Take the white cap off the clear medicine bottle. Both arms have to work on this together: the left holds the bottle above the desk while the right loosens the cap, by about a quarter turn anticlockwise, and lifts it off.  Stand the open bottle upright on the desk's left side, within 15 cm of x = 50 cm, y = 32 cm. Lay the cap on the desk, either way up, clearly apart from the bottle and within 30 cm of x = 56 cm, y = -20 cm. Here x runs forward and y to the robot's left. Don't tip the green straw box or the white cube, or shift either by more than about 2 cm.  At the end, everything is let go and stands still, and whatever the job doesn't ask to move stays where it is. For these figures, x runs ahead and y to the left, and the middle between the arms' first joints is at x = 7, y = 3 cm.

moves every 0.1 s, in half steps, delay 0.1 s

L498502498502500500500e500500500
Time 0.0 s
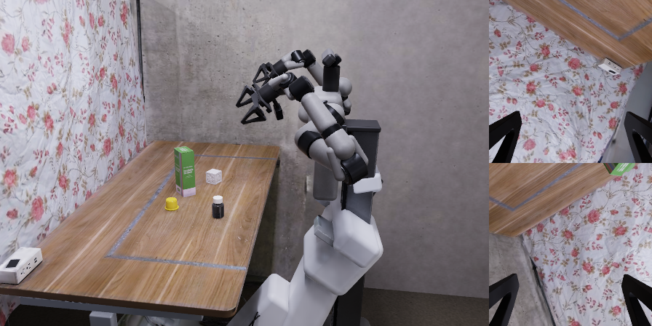C520 R514595765422562512456460419089e608625788 L495595640422562511519539410089e580624590

L495506495506500497500e500504500
L488510490513498492500e498506500
L483514482522498487500e498510500
L479516479528498486500e498514502
L474522473534496483500e498518502
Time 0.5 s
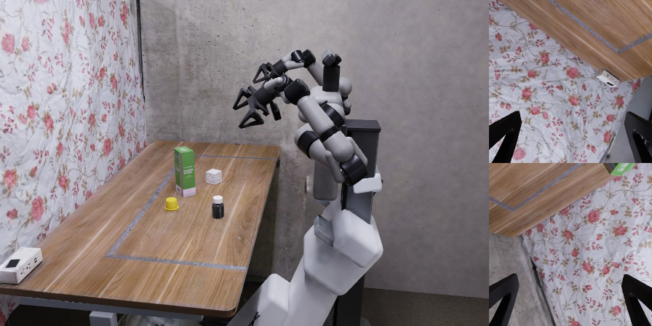C520 R514595765422562512456460419089e608625788 L493598638427566517523548415089e579625590

L470530472540496480500e499520504
L467536468545494478500e499522504
L465544469549492473500e497526505
L463554469550492471500e495528507
L464562471552492470500e497530508
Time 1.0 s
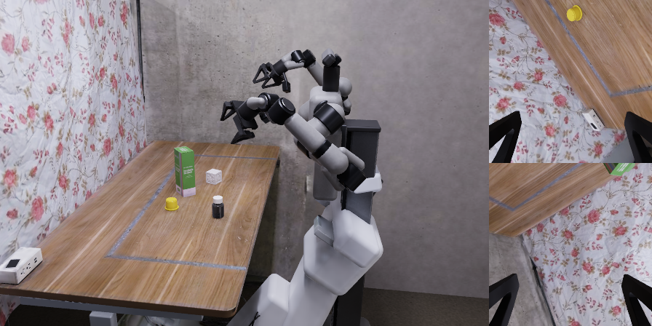C520 R514595765422562512456460419089e608625788 L484609631442570541540569440089e579630591

L464572473554490468500e497532510
L466582476556490468500e498534512
L469590484556490466500e498536514
L473598492553490462500e496536517
L476602503551490463500e494534517
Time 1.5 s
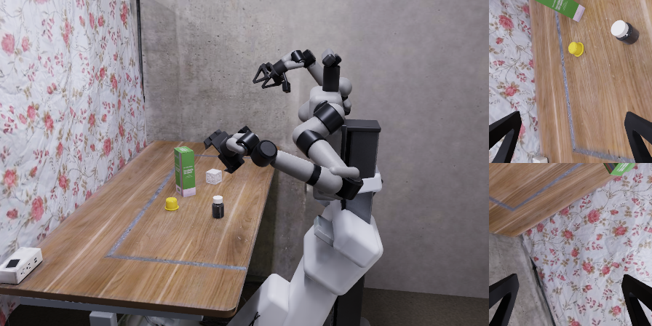C520 R514595765422562512456460419089e608625788 L476632626459558570568571481089e578639594

L482604515551490463500e497534519
L489608524549492461500e499534520
L497606533545492461500e497532521
L502600540541494464500e499530520
L507594548538496466500e497528521
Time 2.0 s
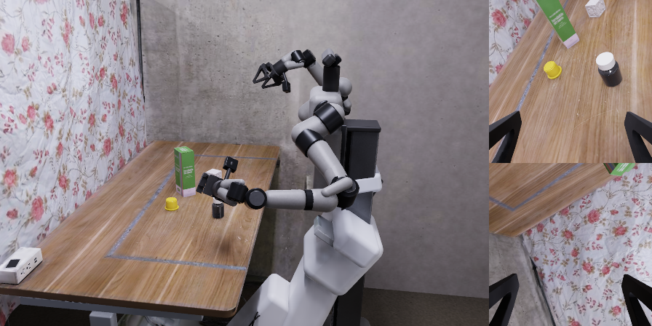C520 R514595765422562512456460419089e608625788 L473658631470539587589545510089e577646598

L511586551534496467500e497526521
L513574553528498470500e499522520
L515564552525498474500e499520518
L515552546521498477500e498516516
L514540540516500482500e498512512
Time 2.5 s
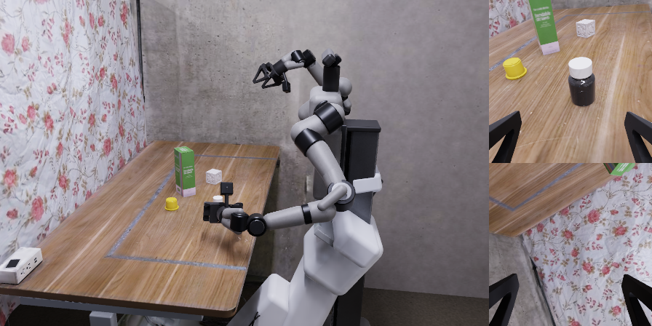C520 R514595765422562512456460419089e608625788 L477681644478520595597512520089e576652603

L508528529510500488500e497510508
L502512518507500495500e497506506
L497502506e499504504
L496498503
hold
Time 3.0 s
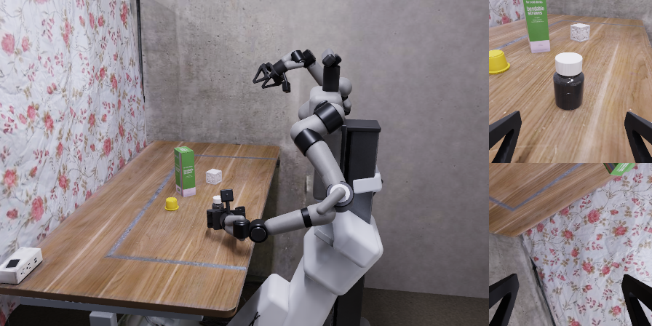C520 R514595765422562512456460419089e608625788 L480688651480514597598500521089e576654605

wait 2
L491510523
L486520544
L482520559
L480516557
L481512553
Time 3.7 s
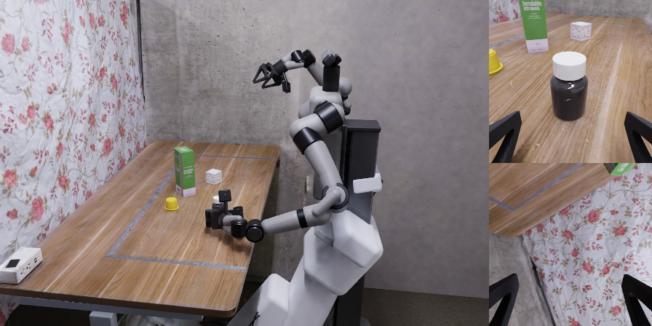C520 R514595765422562512456460419089e608625788 L478692660480513597598499520089e573656608

L486506530
L489504524
L489504526
L492504529
L493502523
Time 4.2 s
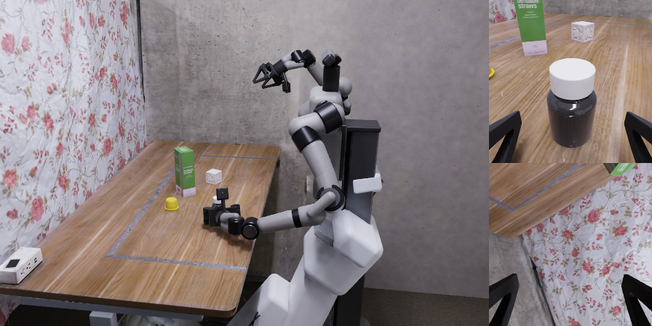C520 R514595765422562512456460419089e608625788 L475694669480513597598499520089e570659611

L492502517
L494502517
L494502515
L496502515
L496504515
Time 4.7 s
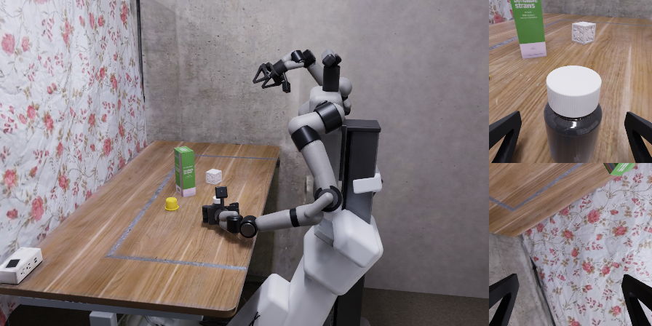C520 R514595765422562512456460419089e608625788 L474695673480513597598499521089e569660613

L495504511
L497502505
hold
hold
hold
L498500502500498500460
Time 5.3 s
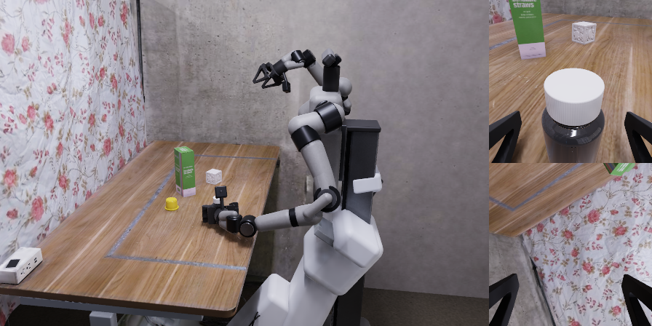C520 R514595765422562512456460419089e608625788 L474695675480513597598499521089e568660613

L500500502500500500460
L502500502500500500460
L502500502500500500460
L502500502500500500460
L500498502500500500460
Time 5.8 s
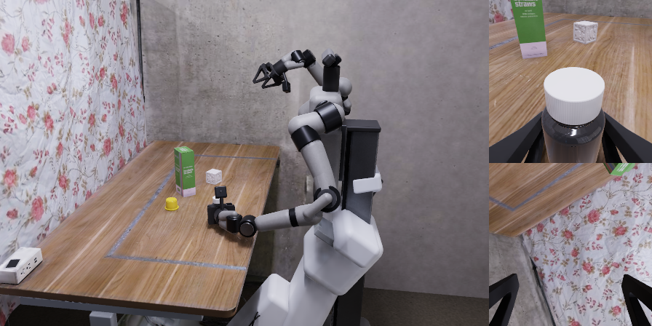C520 R514595765422562512456460419089e608625788 L473695675479513597598499521046e568660613

R495508493502496498463 L500494502500500500460
R492516483501492496463 L500488502
R481534464503484490478 L501478508
R475546451504476485500 L504472512
R479538463505482489500e480490513 L503476510
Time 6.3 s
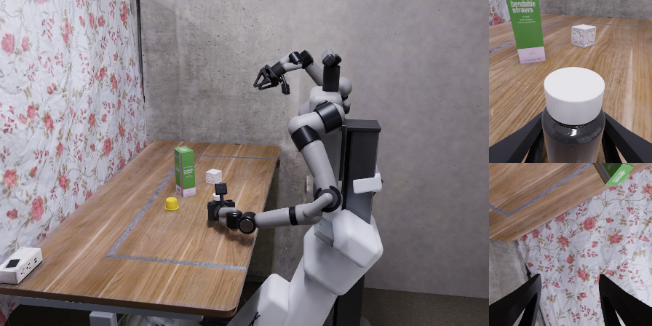C520 R511599761424565507460463416051e607623789 L474692677480513597598499521046e569660613

R479538465505482489500e480490513 L502480512496500503490
R476538457507478489500 L501480518495498505490
R475542453507476489500 L501478524493500507490
R475546451507476489500 L504484526493500507490
R473548451504476487500 L506488529493500507490
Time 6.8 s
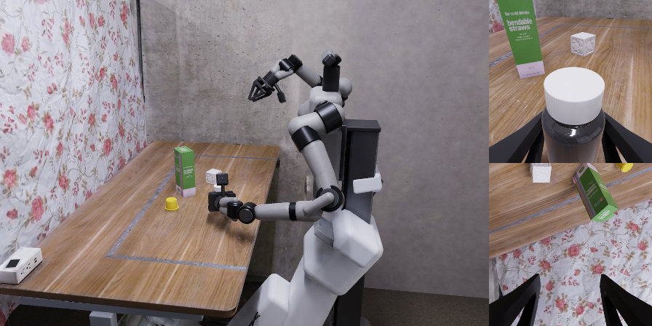C520 R505610751431573496472469409052e601618793 L474686682479516596598504521046e570659612

R477548453506476487500 L506486529493500507490
R478548455506476487500 L506488529493500507490
R475552453506476485500 L504488532493500507490
R478548455506476487500 L504490532493500507490
R478546455506476487500 L502488530493498507490
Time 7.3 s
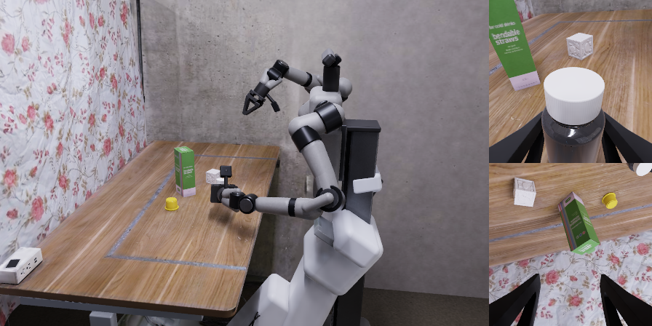C520 R499622739442581487487475404052e591609797 L476683690478521595597512520046e570659612

R476550455504476487500 L500484532493500509490
R476550457504476487500 L502484532495500509490
R478552459506476485500 L500484532495500509490
R478556459506476485500 L501486534493500509490
R480556458506476485500 L498484533493500509490
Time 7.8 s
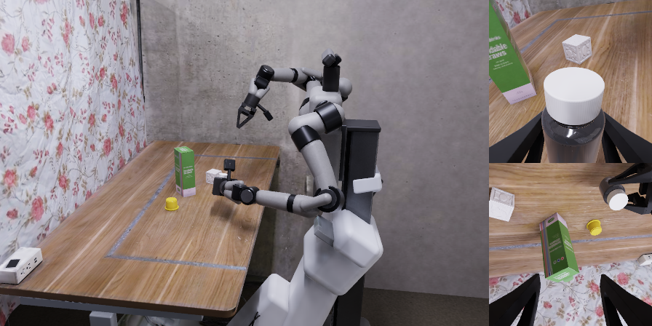C520 R492633728454587480504479402052e576597798 L477681699477525594596519519046e569660613

R481560462506476485500 L498484533493498509490
R481560462504476485500 L500486532493498509490
R485558466504478485500 L502484530495500507490
R493538479505486489500 L496488517e483494494
R494532485503492495500e469476484 L496488515499500504490e483492492
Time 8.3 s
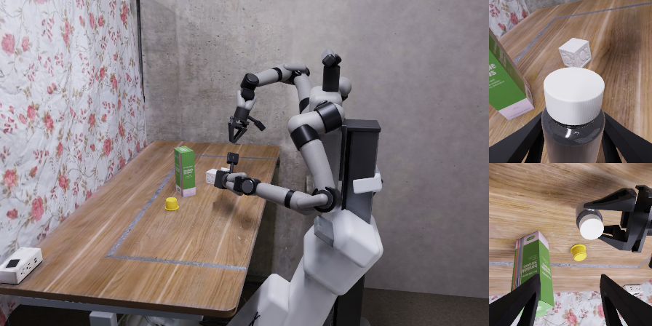C520 R486646720468592476520481404052e559588793 L478679707475529592595526518046e567660614

R492532487e476478487 L498492512497500506490
R490526487 L500494512497500505490
R492520487500498500500 L499494510
R493518491 L499492508498500502490
R493518495e484482488 L499492508499498504490
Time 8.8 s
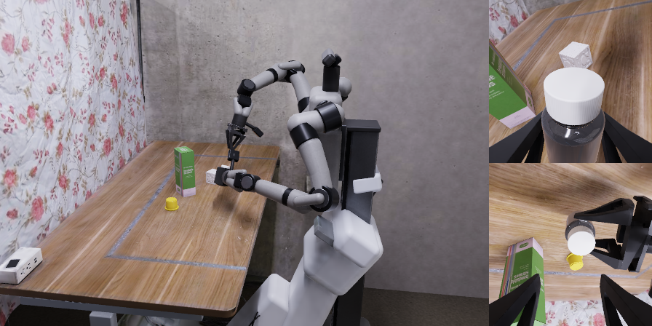C520 R485652717470592476523482404052e554585790 L478677710474530592594529517046e565659614

R493518495500500498500e484476488 L497492508e487490492
R493510493 L499492508498500502490e484488490
R491508491 L498494502
R491508495 L498498502
R494504497
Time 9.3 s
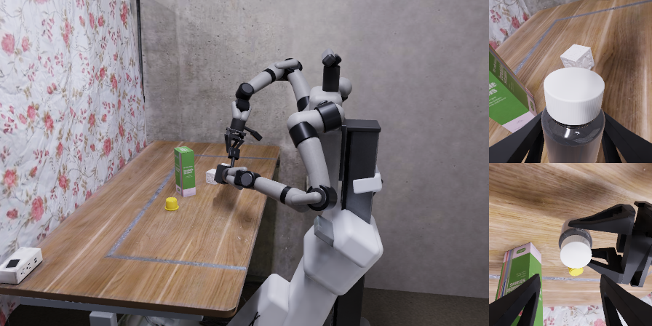C520 R484656716472593476523482404052e551582788 L478676712473531591594531517046e563658613

R498502498e495490495
Re495488495
hold
hold
hold
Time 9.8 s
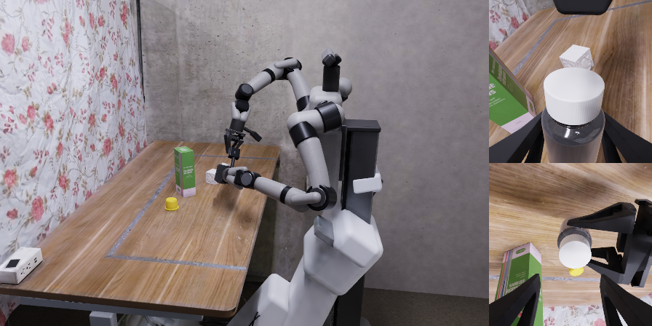C520 R483657715472593476522482404052e550581788 L478676712473531591594531517046e563658613

hold
hold
hold
hold
hold
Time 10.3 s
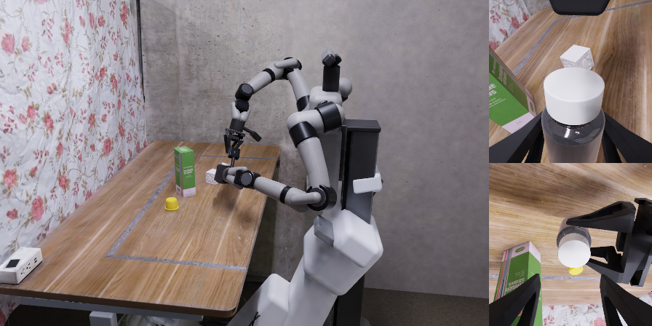C520 R483656715471593475522482404052e550581787 L478676712473531591594531517046e563658613

hold
R495520493
R492534487
R496540484
R499524490e482490486
R495518495e484484484
R493514495
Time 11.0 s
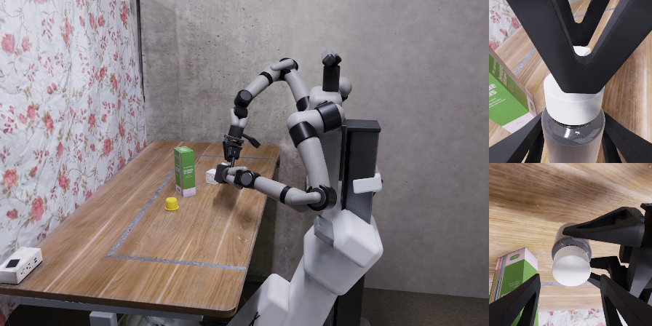C520 R482663713472593475522481404052e546581785 L478676712473531591594531517046e563658613

R495516495
R495516497
R495518497e486494488
R495516497e486492486
R495512497
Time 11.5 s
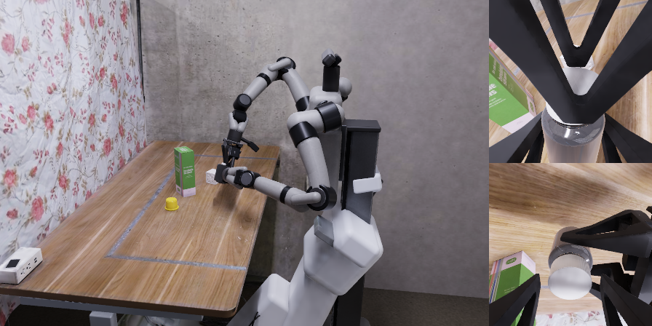C520 R481667712472593475522481404052e543580783 L478676712473531591594531517046e563658613

R495506495
R497504496
hold
hold
hold
hold
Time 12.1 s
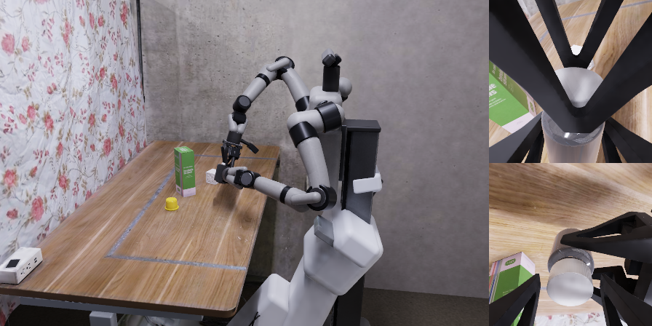C520 R480668711471593476523482404052e542579781 L478676712473531591594531517046e563658613

hold
hold
R500502500500498500460
R500502500500498500460
R500502500500500498463
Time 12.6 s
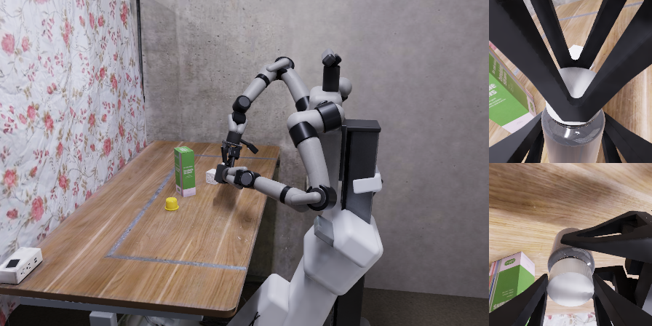C520 R480668711471593476523482404037e542580781 L478676712473531591594531517046e563658613

R500502500500500498466
R500500500500500500466
R500500502500500500466
R502500502507478505490
R502500500514456510490
R500502502523432517490
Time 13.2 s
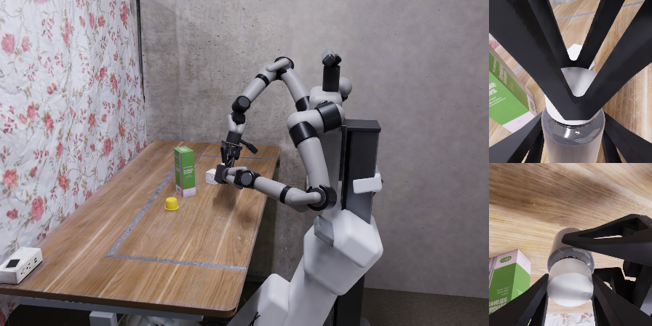C520 R480668711471592475533484407036e541580780 L478676712473531591594531517046e563658613

R502502502527416522490
R502500502530410524490
R502500502530408526490
R500498502525422523490
R500498500521436517490
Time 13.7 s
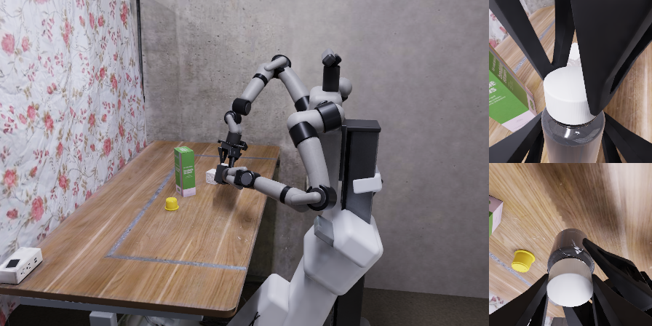C520 R480669711472592475588515455036e537577776 L478676712473532591594531517046e563658613

R500498500516450514490
R500496500514460512490
R500494500512462510490
R500494500512462510490e501488494
R502494500510464511490e501486494
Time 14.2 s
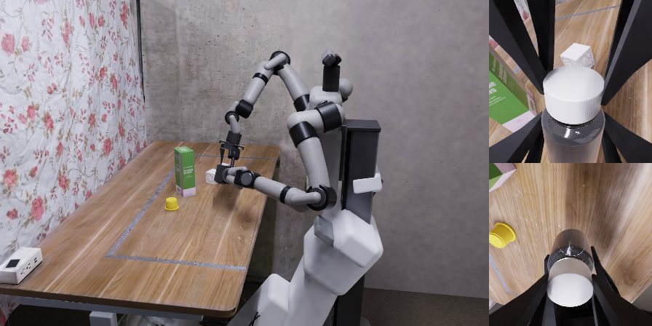C520 R480668711472593475596529498036e536573773 L478676712473531591594531517046e563658613

R500494500510464511490
R500494500509468509490
R502494500509474507490
R502490502505486503490
R504486501
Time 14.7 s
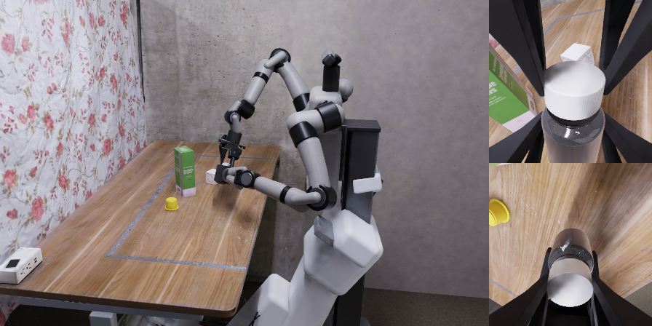C520 R480667711471593475591535524036e537569771 L477676712473531591594531517046e563658613

R507476505
R511470507
R509468507
R509472507
R507484505
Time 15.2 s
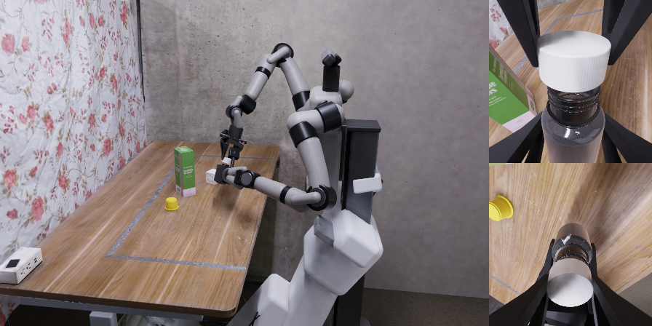C520 R481662713471593476590535527036e539564770 L478676712473531591594531517046e563658613

R504494501
R504500499
R504500499
R504500501
hold
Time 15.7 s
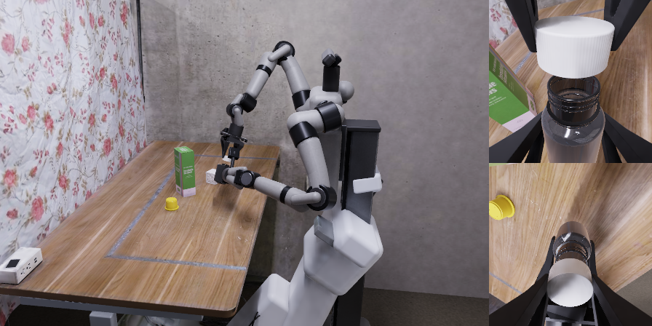C520 R482661713471593475590535527036e540562770 L478676712473531591594531517046e563658613

hold
hold
hold
R503498506500504498506 L499500492500498500506
R504498512500508498500 L498500484502496500500
R508502525503516494500 L493500463505490495500
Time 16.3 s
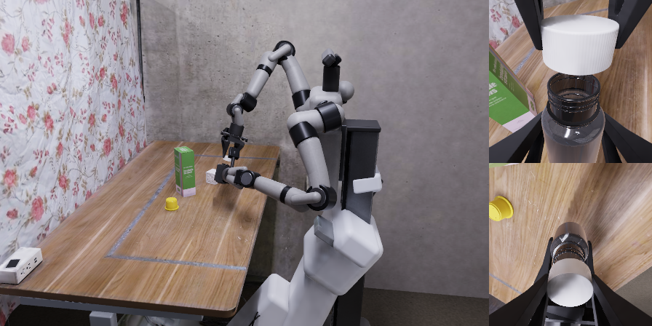C520 R482661713472593475590534526036e541562770 L478676712473531591594531517046e563658613

R511508539505524491500 L491502447509486493500
R515518548507532489500 L489504435511484490500
R517524550504534487500 L488504431513482490500e528484472
R509518533503522492500 L494506454507488493500e515484476
R506522529505522493500 L494508454507488493500
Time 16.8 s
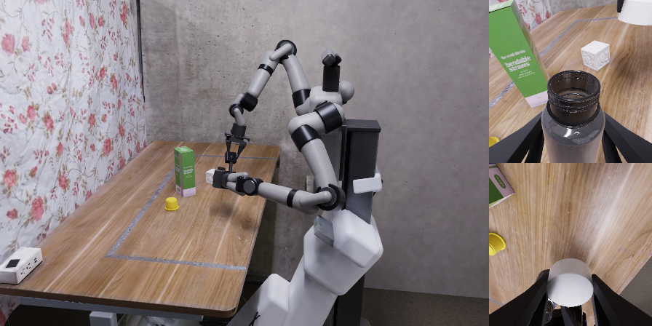C520 R487664723477596483597524505036e542561772 L474675698463525590592523531046e570656608

R509534535507530489500 L485504437511484492500
R508530529505522491500 L489508451507488493500
R508534527505522491500e490532516 L492512455507488493500
R508542531507530489500e488540518 L485510439511484490500
R507534521503522492500 L487512449507488493500e512490488
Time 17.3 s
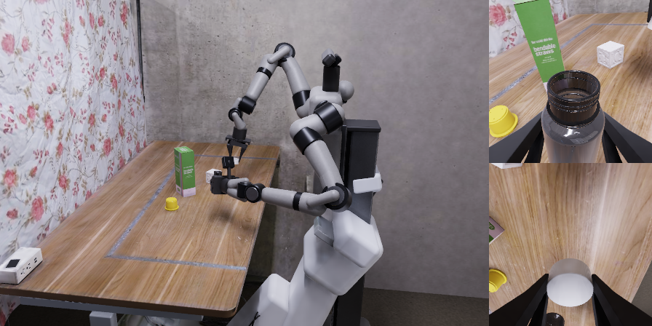C520 R489671730484598491598515484036e541565773 L471674685455519587589515543046e574655606

R506534517503520492500 L490514455507488493500e509490489
R503542524507530489500 L483514440511484490500
R505536520507522493500e490544514 L485516450507486493500
R513542518507520491500e490550516 L487520453507488493500
R506548515505528489500 L484516444511484492500
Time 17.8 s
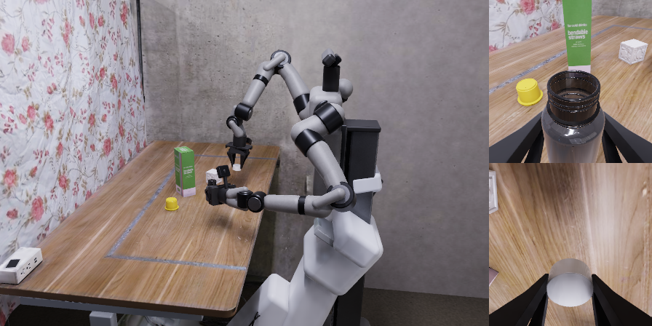C520 R492679735491600496593507464036e538573775 L468677672446516583584506553046e578654605

R502536516503522492500 L485518452507486493500
R508540513505516491500 L490524457505494495500
R508550515507522489500 L484526446506496497500
R506544515507516491500e486538500 L483526452501494496500
R510542511503506495500e492536503 L485520468
